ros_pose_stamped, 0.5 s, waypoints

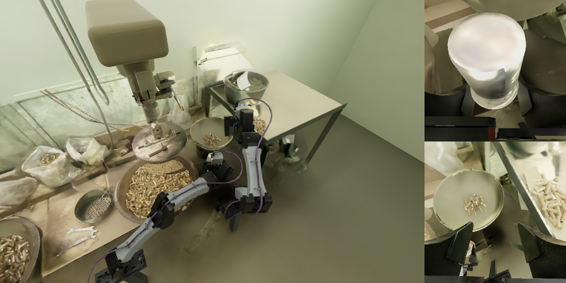R 236 -417 375, 87 -32 -37, -34 -94 1, 87. L 228 -267 130, 91 -23 -34, -29 -95 -12, 72. Camera -324 30 999, 61 -34 -72, -48 -88 0
right_pose: {position: {x: 0.2364, y: -0.4167, z: 0.3748}, orientation: {x: 0.817, y: -0.140, z: 0.550, w: 0.101}}
right_gripper: {position: 0.0870}
left_pose: {position: {x: 0.2275, y: -0.2673, z: 0.1298}, orientation: {x: 0.804, y: -0.153, z: 0.573, w: 0.035}}
left_gripper: {position: 0.0723}

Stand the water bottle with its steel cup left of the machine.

right_pose: {position: {x: 0.2369, y: -0.4169, z: 0.3753}, orientation: {x: 0.817, y: -0.135, z: 0.551, w: 0.099}}
left_pose: {position: {x: 0.2303, y: -0.2728, z: 0.1707}, orientation: {x: 0.795, y: -0.117, z: 0.591, w: 0.073}}
left_gripper: {position: 0.0318}
